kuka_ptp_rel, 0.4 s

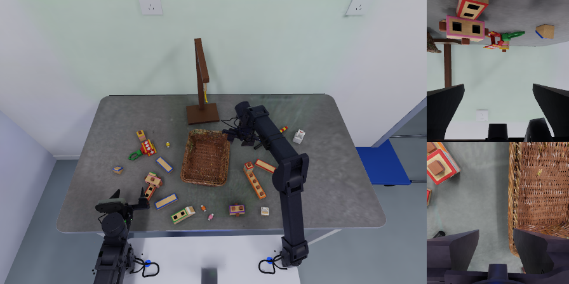R joints 18 132 125 -72 -4 28, 462 -134 111, 14 19 -97, 15 97 21, 45. L joints -3 0 0 -10 -4 -3, 242 301 122, 98 2 -22, -3 100 -3, 88. Camera -92 -8 955, 56 -2 -83, -3 -100 1

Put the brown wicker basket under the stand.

R: PTP_REL {A1 2.08, A2 1.29, A3 1.16, A4 -2.13, A5 -1.16, A6 1.47}
R: GRIP(43.5)
